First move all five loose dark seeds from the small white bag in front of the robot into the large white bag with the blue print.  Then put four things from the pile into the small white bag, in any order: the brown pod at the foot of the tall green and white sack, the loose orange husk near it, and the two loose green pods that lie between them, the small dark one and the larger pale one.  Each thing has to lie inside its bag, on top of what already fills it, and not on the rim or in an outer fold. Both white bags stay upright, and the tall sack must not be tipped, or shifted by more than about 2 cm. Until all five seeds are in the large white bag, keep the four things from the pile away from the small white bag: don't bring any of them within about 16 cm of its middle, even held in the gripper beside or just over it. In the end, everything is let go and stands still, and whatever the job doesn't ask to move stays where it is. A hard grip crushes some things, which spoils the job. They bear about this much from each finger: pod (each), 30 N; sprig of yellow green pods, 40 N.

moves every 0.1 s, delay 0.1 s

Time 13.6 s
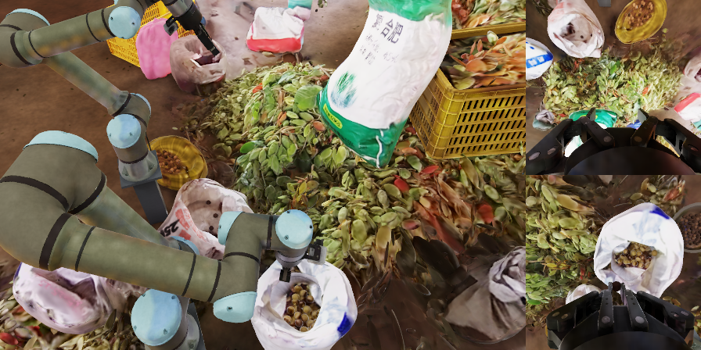C550 R525729352504598520480521404019 L462659525546587519463499593087

R523556492
R521564491
R515566491500499501490
R508566492
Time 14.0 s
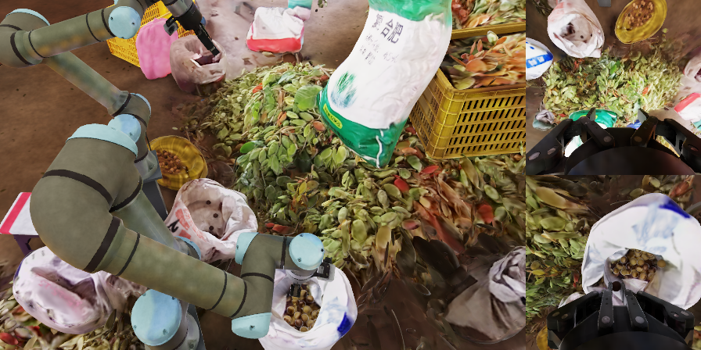C550 R532748350504598520481521404019 L462659525546587519463499593087

R503560493
R499551494
R497538495
R496524497
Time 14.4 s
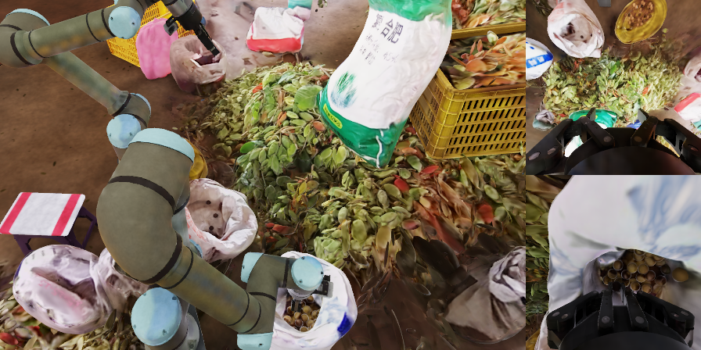C550 R533769348503598520481521404019 L462659525546587519463499593087

R498511499
R499503499
hold
hold
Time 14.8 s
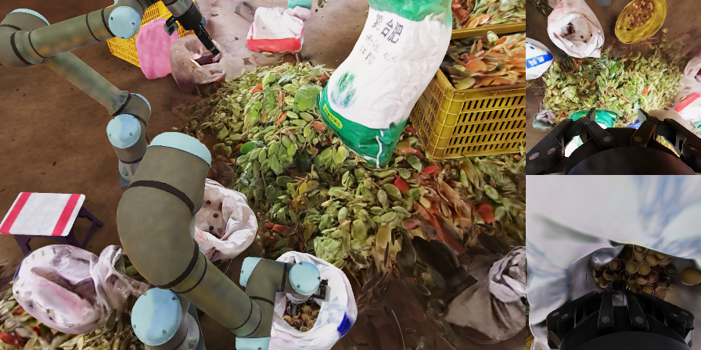C550 R532773347503598520481521404019 L462659525546587519463499593087

hold
R500499500500499500515
R500499500500499500515
R500498500500500500515
R501497500500500500507
